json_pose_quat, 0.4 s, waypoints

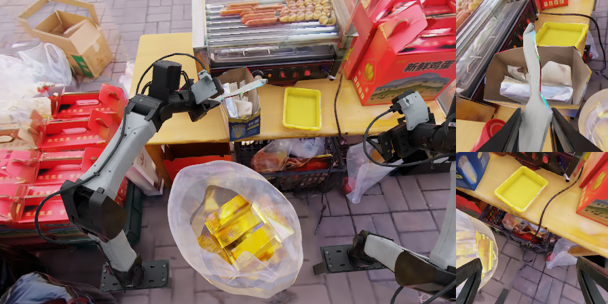R 257 -372 241, 66 21 -72, 40 -91 10, 97. L 434 59 201, 46 -71 -53, -89 -34 -32, 30. Camera -87 42 816, 48 -1 -88, -7 -100 -2
{"right": {"position": [0.257, -0.372, 0.241], "rotation": [0.029, -0.905, -0.209, -0.370], "gripper": 0.097}, "left": {"position": [0.434, 0.059, 0.201], "rotation": [0.145, 0.676, -0.557, 0.460], "gripper": 0.030}}

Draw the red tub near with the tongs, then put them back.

{"right": {"position": [0.257, -0.372, 0.240], "gripper": 0.098}, "left": {"position": [0.431, 0.054, 0.198], "rotation": [0.162, 0.667, -0.564, 0.458], "gripper": 0.000}}
